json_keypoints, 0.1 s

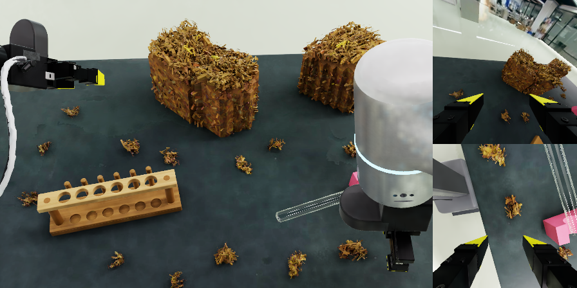R 414 -250 61, -2 -16 -99, 99 -14 0, 57. L 696 281 176, 56 -48 -67, -31 -88 37, 73. Camera 90 17 692, 66 2 -75, 0 -100 -3
{"right": {"points": [417.0, -230.4, 179.2, 376.3, -244.8, 60.9, 452.3, -255.4, 60.9]}, "left": {"points": [628.6, 338.6, 256.6, 681.6, 240.2, 193.1, 710.5, 321.3, 159.0]}}

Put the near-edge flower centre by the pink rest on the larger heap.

{"right": {"points": [423.2, -221.6, 177.5, 383.3, -229.4, 58.3, 459.9, -234.8, 57.7]}, "left": {"points": [596.5, 310.8, 260.5, 648.2, 226.4, 183.8, 666.5, 291.0, 158.6]}}
